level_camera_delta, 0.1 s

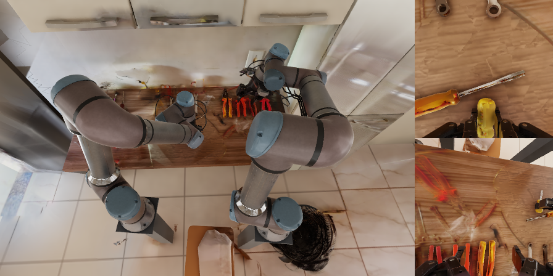R 191 845 720, -31 95 -2, -95 -31 -4, 70. L -95 1027 632, 0 100 0, 99 0 -13, 25. Camera 1047, 0 86 51, 100 0 0

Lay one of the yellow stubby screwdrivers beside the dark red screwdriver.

R500500500500500500499 L497475501500501500475
